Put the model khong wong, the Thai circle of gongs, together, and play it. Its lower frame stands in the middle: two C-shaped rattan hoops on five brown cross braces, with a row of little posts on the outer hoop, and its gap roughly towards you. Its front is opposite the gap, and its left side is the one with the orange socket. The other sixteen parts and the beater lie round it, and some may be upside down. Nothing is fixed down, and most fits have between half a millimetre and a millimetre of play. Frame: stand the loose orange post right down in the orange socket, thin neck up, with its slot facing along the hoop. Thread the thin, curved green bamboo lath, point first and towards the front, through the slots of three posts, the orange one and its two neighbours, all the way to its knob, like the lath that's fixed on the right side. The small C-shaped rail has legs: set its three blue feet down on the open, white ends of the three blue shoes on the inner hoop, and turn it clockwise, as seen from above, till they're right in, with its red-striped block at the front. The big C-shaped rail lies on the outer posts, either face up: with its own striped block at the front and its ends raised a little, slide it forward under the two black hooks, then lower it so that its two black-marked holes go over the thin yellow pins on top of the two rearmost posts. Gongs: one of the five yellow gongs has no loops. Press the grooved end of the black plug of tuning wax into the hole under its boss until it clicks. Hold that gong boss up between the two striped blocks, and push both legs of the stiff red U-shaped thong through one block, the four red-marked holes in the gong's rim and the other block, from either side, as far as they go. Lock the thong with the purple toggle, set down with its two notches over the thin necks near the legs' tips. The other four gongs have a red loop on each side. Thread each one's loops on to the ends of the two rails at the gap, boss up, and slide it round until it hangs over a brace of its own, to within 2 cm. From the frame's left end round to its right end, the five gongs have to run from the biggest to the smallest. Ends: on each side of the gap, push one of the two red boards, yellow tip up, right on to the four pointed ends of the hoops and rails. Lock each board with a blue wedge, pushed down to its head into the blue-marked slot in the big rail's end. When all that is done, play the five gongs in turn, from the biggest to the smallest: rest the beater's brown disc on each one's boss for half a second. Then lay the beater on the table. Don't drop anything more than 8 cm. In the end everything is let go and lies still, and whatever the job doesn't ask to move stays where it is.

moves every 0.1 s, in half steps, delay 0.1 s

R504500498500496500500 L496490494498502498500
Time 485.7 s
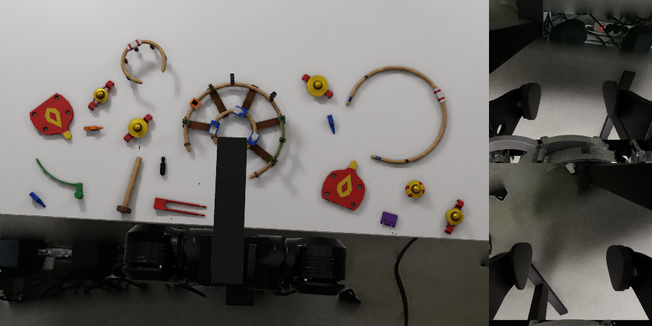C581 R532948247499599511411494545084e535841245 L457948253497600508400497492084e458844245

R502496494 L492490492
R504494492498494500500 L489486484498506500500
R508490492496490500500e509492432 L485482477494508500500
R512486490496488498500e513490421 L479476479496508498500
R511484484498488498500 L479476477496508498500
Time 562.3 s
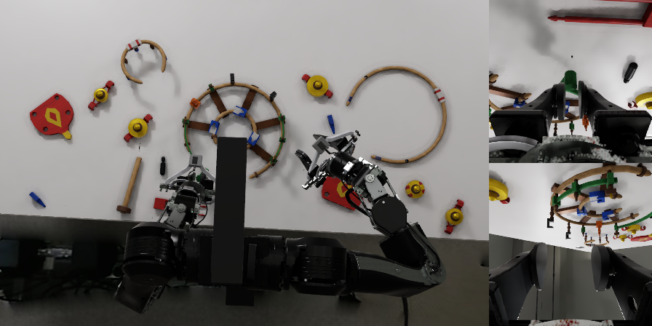C581 R536852319443559557429499430050e590811244 L472878303507587548401501513016e441838232

L496502502500504500490
L496500504
L496500504500504500490
L496500504
L496502502500504500490
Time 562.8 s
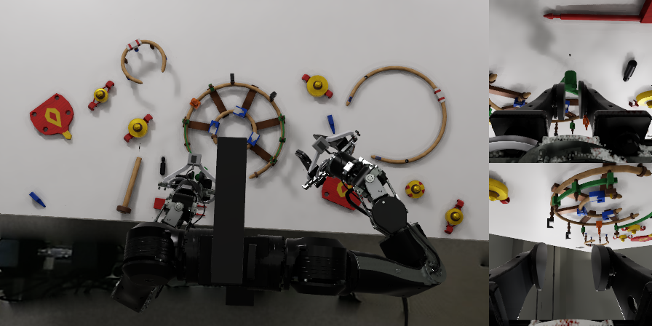C581 R536852319443559557429499430050e590811244 L472878304509587548401501516016e440838233

L496502502
hold
hold
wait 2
L492500506500508500490
L485500513500516502490
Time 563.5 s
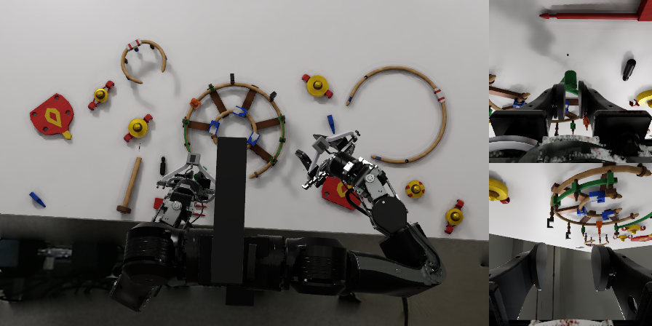C581 R536852319443559557429499430050e590811244 L471878304510587548402501518016e438838234

L487500513500512502490
L489500512500512500490
L487500513500514500490
L485500513500514502490
L489500512502512500490
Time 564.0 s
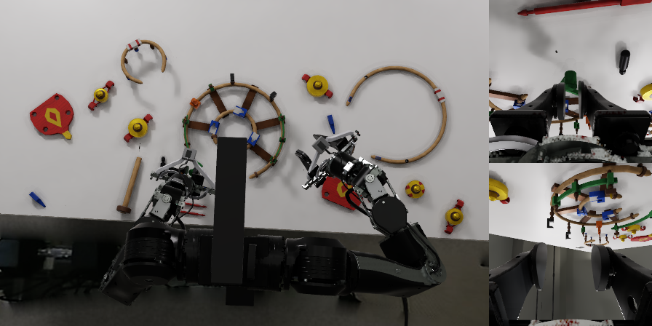C581 R536852319443559557429499430050e590811244 L467878307515588546405501530016e432837237

L489500512502512500490
L489498512500512500490
L490498510500510500490
L492498510500508502490
L494500510500508500490
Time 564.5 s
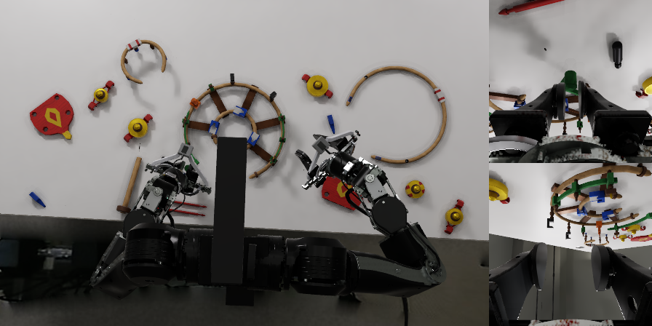C581 R536852319443559557429499430050e590811244 L465878309519587545408501538016e428836240

L494500510500508500490
L494500508500506500490
L494500506500506500490
L496500506
L496500506500504500490
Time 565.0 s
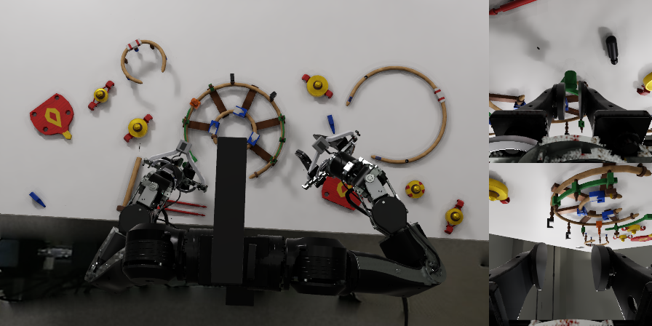C581 R536852319443559557429499430050e590811244 L464878311522587543410501544016e426835243

L498500504500504500490
L496500504
L496500504500504500490
L496500504
L496500504500504500490
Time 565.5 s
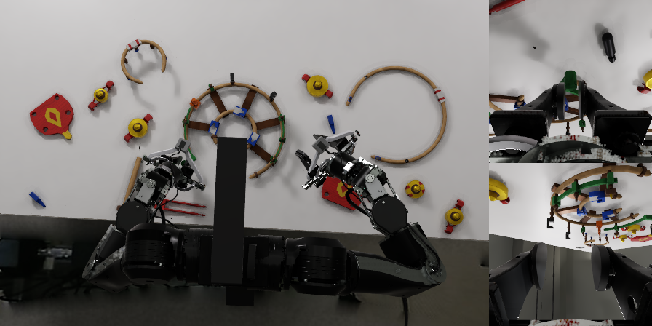C581 R536852319443559557429499430050e590811244 L463878312523587543411501546016e425835244

L498500506502504500490
L496500506502504500490
L496500504500504500490
L496498504
L496498504500504500490
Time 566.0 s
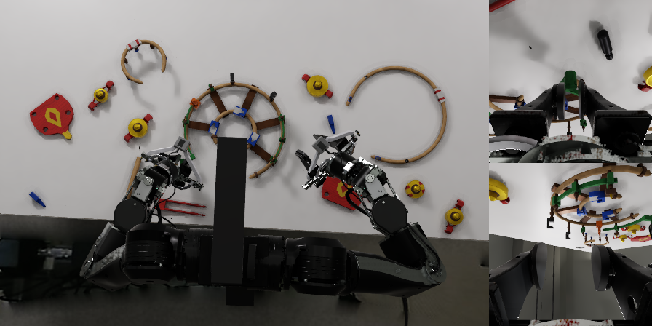C581 R536852319443559557429499430050e590811244 L463878313525587542413501549016e424834245

L496500504
L498500504
hold
hold
hold
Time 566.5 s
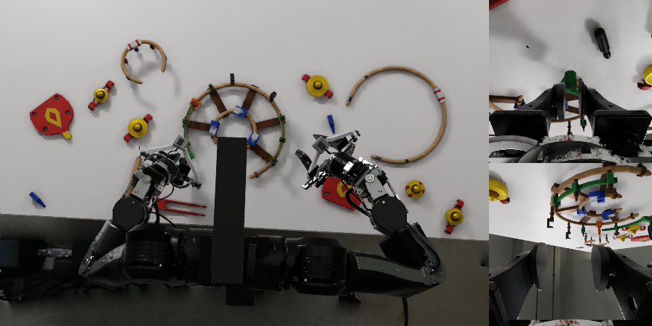C581 R536852319443559557429499430050e590811244 L462878314525587542413501550016e423834246

hold
L498500504500504500490
L498500506500508500490
L496500508500510502490
L496500508500510502490
L494500510500510500490
L495500512498510500490
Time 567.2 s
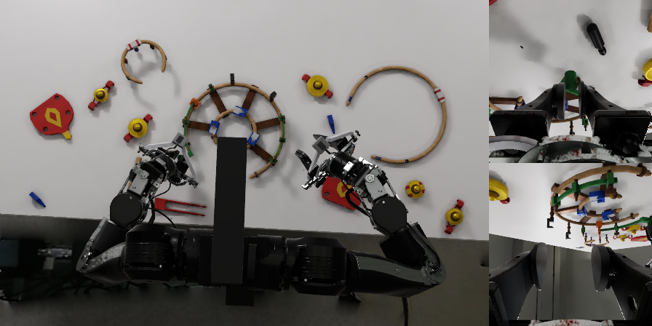C581 R536852319443559557429499430050e590811244 L461878316528587540417501556016e422833249

L493500516500516500490
L491500520500518502490
L495500514500512500490
L497500516500512500490
L495502516500514500490
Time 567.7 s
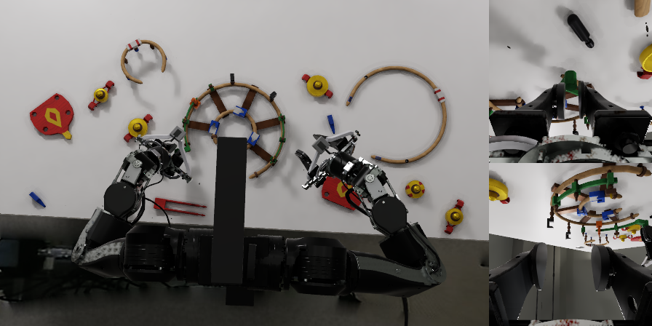C581 R536852319443559557429499430050e590811244 L459878320532587536424501565016e419832254

L495500516500514500490
L497500514500512500490
L497500514500512500490
L497500514500512500490
L499500512500510500490
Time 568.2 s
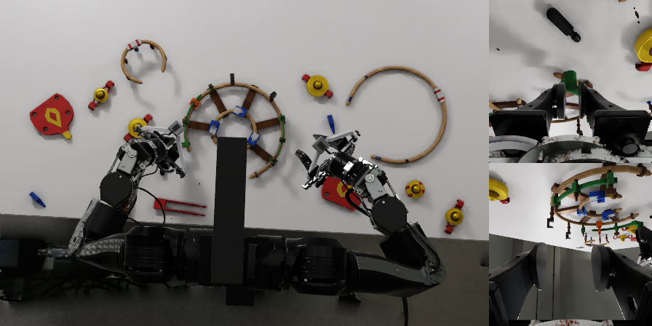C581 R536852319443559557429499430050e590811244 L458878323536587533432501573016e418830259

L498500510500508500490
L498500510500508500490e483482523
L500500508500508500490e481480525
L498500508500508500490
L498500508500506502490
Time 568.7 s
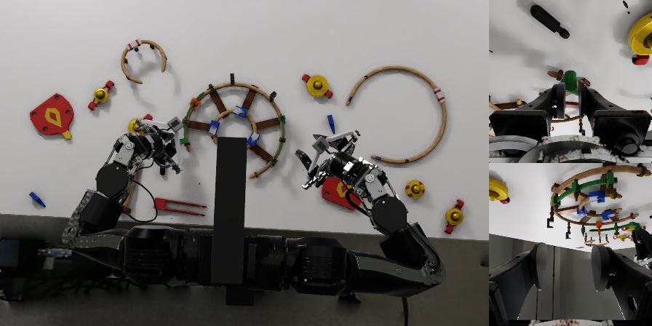C581 R536852319443559557429499430050e590811244 L457878326538587531437501577016e415827263

L500500506498506500490
L500502504e489486516
L500502504500504500490e485482517
L500500504500506502490
L500500504
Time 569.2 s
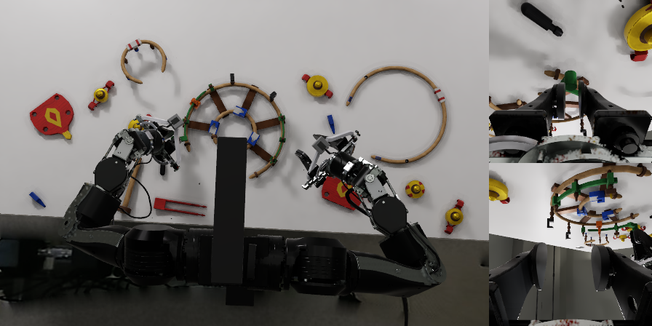C581 R536852319443559557429499430050e590811244 L457878327539587529440500580016e414825266

L502500504500504500490
L502502502
L502502504500506500490e489484516
Le487480519
L500500504500506500490
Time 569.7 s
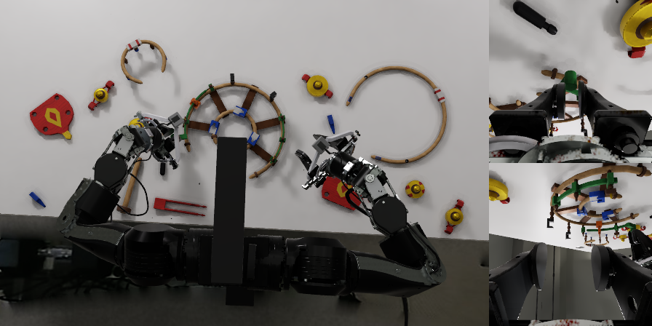C581 R536852319443559557429499430050e590811244 L457878328540587528443500582016e413824269

L498500504
L500500504498504500490
L502502504
Le495488512
Le492488508
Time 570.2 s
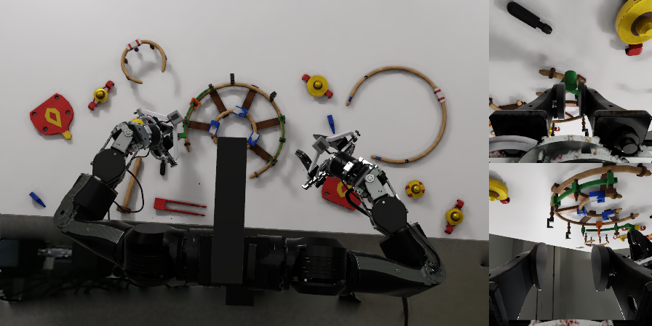C581 R536852319443559557429499430050e590811244 L457878330541588526445501583016e412822271

hold
hold
L502500498
hold
hold
hold
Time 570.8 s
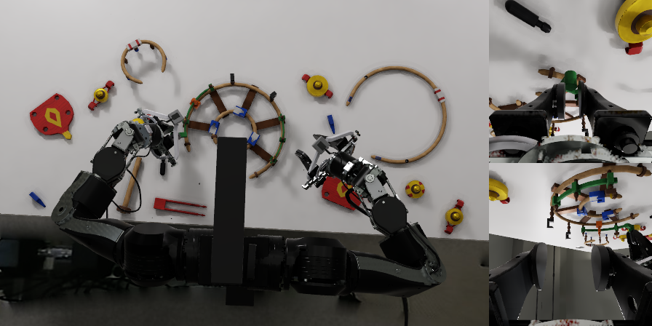C581 R536852319443559557429499430050e590811244 L457878330541588526445501583016e411821272

L500500502500504500490
L500500506500506500490
L500500510500508500490
L498500510500508500490
L499500512502506500490e495482522
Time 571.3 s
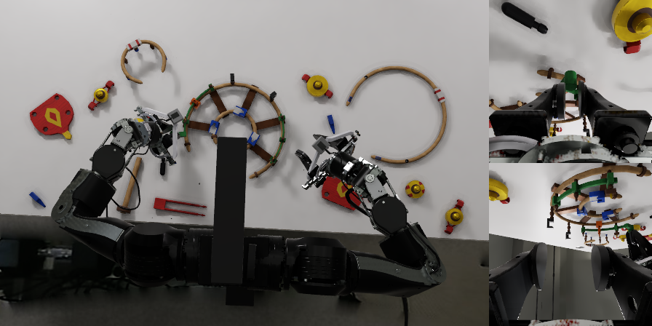C581 R536852319443559557429499430050e590811244 L456878331542588524448501586016e411820274

L499500514502506502490e493480524
L499498512500508502490
L497498514500508502490
L499500514500508500490
L499500514502508502490
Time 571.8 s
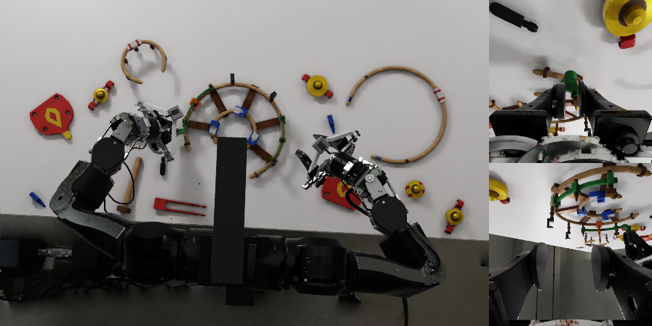C581 R536852319443559557429499430050e590811244 L456878333543587521453502588016e411817278

L501500512502506502490e495480522
L500498510502506502490e493476524
L496498508
L498498508500504500490
L500500506500504500490
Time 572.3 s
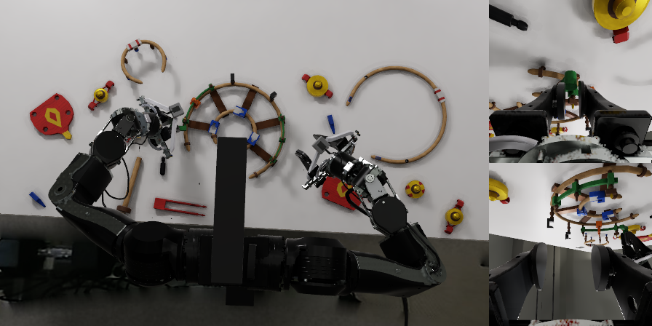C581 R536852319443559557429499430050e590811244 L456878335544588520457501590016e410815282

L500500508
L502500508502504502490e497480520
L502500508500506500490e497476524
L500498508500506502490
L502498510
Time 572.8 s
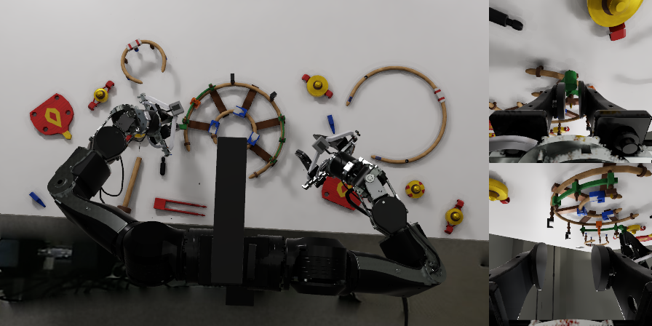C581 R536852319443559557429499430050e590811244 L457878336545588519460501592016e410812284

L504500508502506500490
L502500506502506500490
L502500506
L504500508500504500490
L504500506e503492514
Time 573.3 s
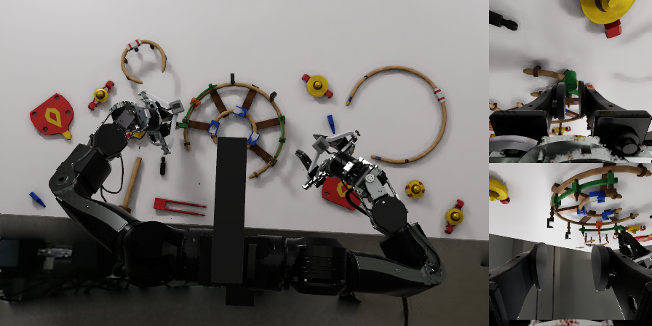C581 R536852319443559557429499430050e590811244 L457878337545588518463501593016e411812286

L504498504e500490510
L504498502
hold
hold
L502500502500502500516
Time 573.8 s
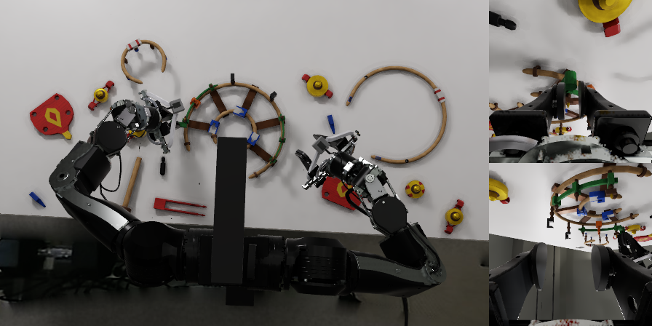C581 R536852319443559557429499430050e590811244 L457878337545588517463501593016e411811287

L502500502500502500516
L504500502502502500513
hold
hold
hold
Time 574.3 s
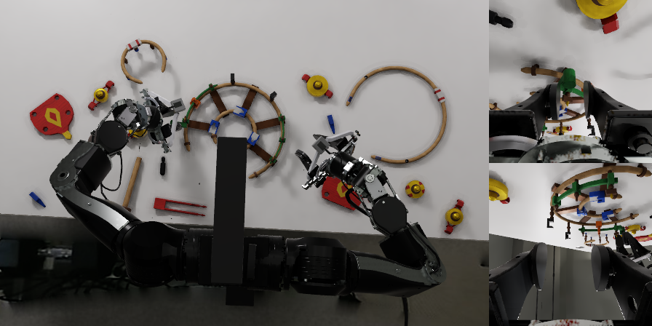C581 R536852319443559557429499430050e590811244 L457878338545588517464500593030e411810287

hold
L496488500
L494476498500498500500
L494468498
L488466503
L490464506
L492476506
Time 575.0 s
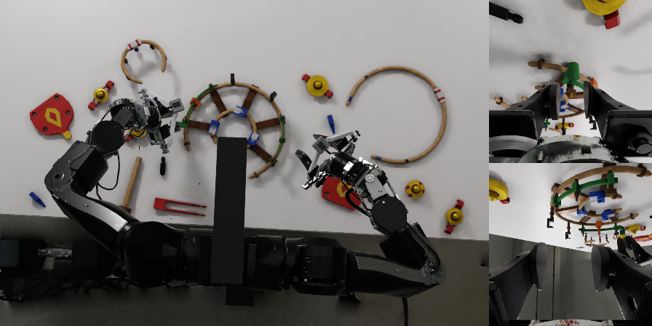C581 R536852319443559557429499430050e590811244 L457872336545588516464502593030e409808287

L494476504
L494472502
L492464504
L490462506502496500500
L490464504
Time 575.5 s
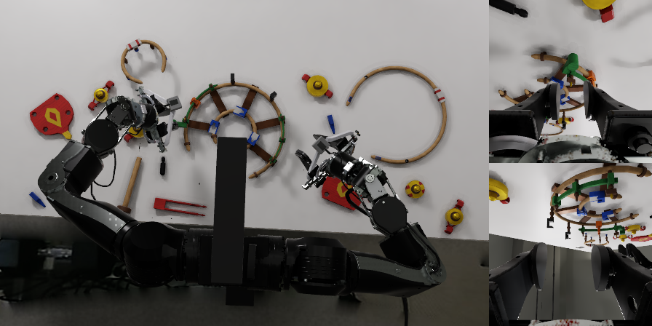C581 R536852319443559557429499430050e590811244 L456866336546588516464502593030e407805286

L492476504
L494488504
L496494504
L498494504
L500496504
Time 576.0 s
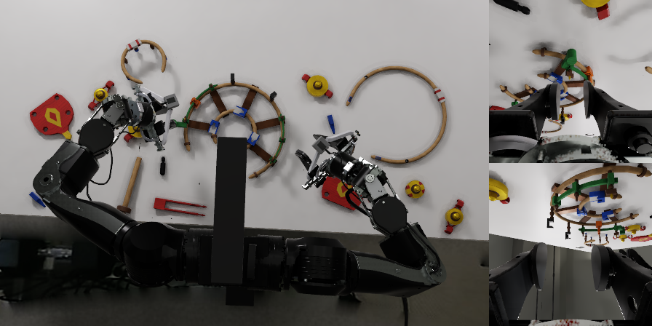C581 R536852319443559557429499430050e590811244 L455864336545587517463501593030e406804285

hold
hold
L497498516502494500500e502502504
L486494555510478502500e510510510
L470488605520456503500e523520519
L456484640524436501500e537532528
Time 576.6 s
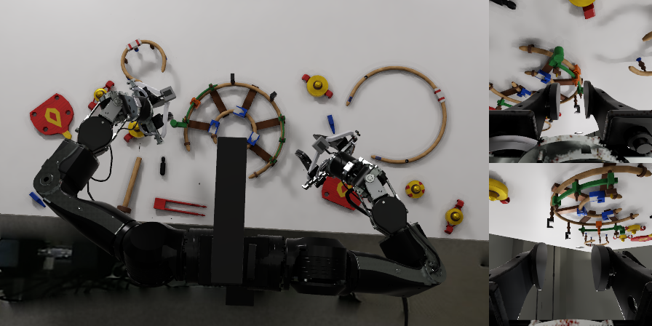C581 R536852319443559557429499430050e590811244 L451861347540586531449493585030e408805287

L438488647522422497500e547540534
L422496633516410493500e557544534
L414516600505404488500e561544533
L420540559495406482500e563542529
L435564521487414481500e563538523
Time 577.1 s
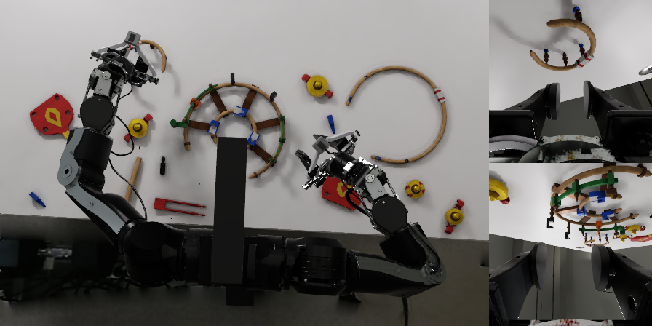C581 R536852319443559557429499430050e590811244 L429860377505580560403489522030e418813294

L458574494481428479500e557534520
L481572479481446481500e547526514
L497552480486466489500e532516509
L505528488492488494500e516508503
L508512494
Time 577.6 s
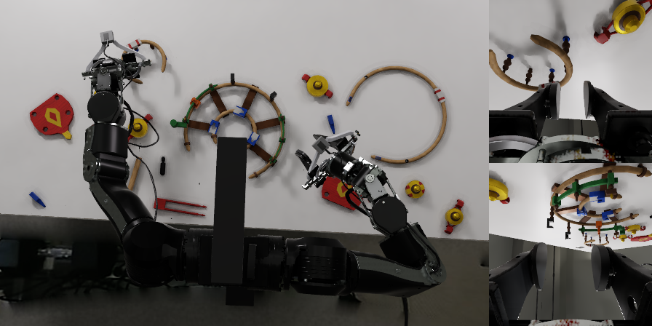C581 R536852319443559557429499430050e590811244 L422872375491586550402501480030e428818297

L504506496
L502508496
L502506496
L502504498
L502504498
L502504498
L502504498
hold
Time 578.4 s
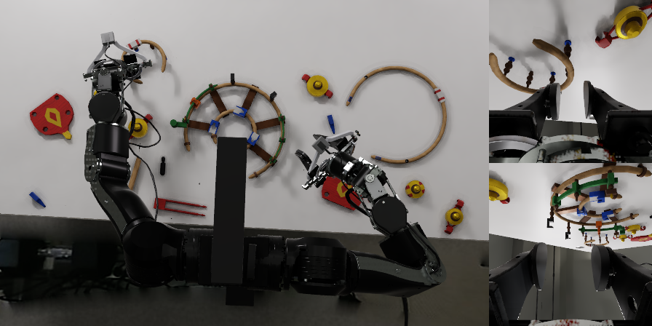C581 R536852319443559557429499430050e590811244 L422873375491587549402501481030e428819297

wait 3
L500504502
L500508502
L500510504
L502508506
L502506506
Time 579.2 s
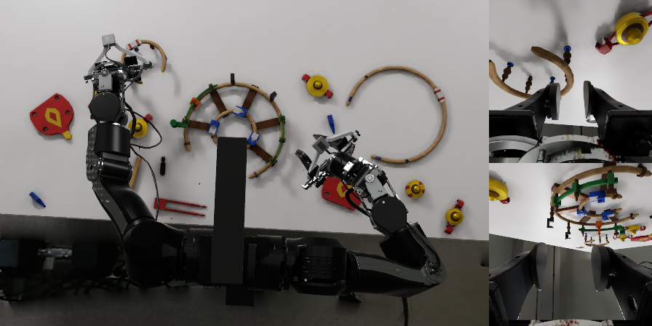C581 R536852319443559557429499430050e590811244 L422876374491587548402501480030e429819298

L502502506
L500502506
L500502506
L500502506
L502500506
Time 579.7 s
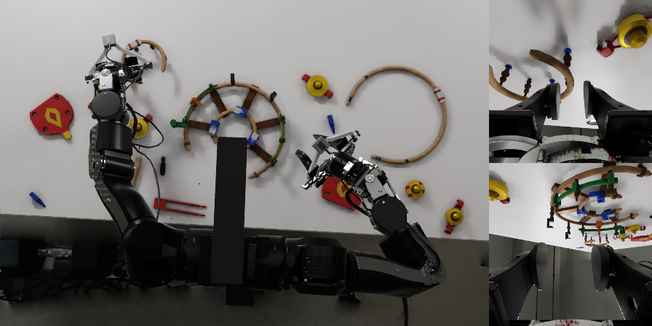C581 R536852319443559557429499430050e590811244 L422877375491587548402501480030e430819299

L502500506
L502500506
L500502506
L500502504
L500502504
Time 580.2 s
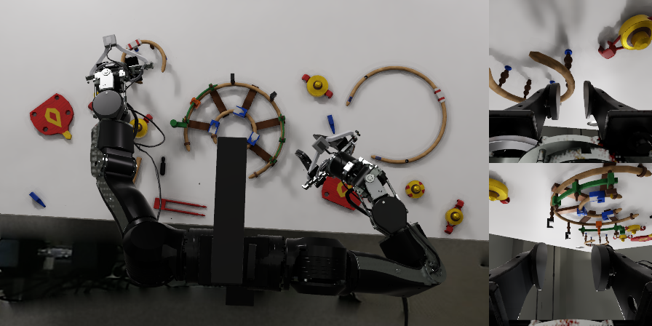C581 R536852319443559557429499430050e590811244 L422878375491587548402501480030e431818300

L500502506
L500502504
L502500506
L502500506
L502498504
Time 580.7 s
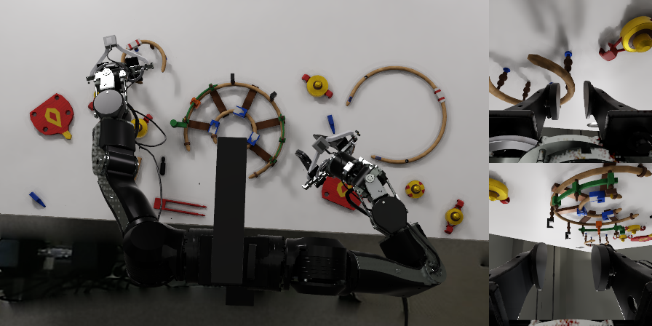C581 R536852319443559557429499430050e590811244 L422880375491587548402501480030e432818300

L500496504
L498496504502500502469
L498498504502500502469
L500496504502500502482
L500498502500500502490
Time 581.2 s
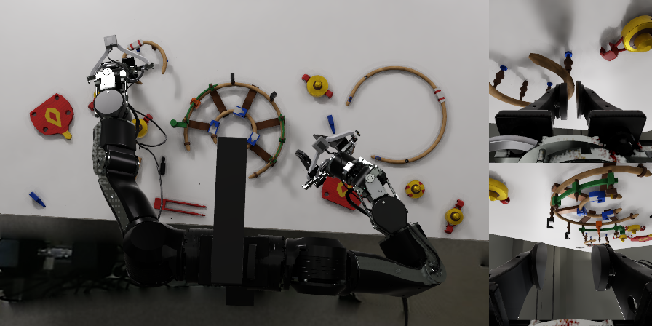C581 R536852319443559557429499430050e590811244 L422880376491587549402501480010e433818301

L500498500500500502490
L500498500500500500490
hold
hold
hold
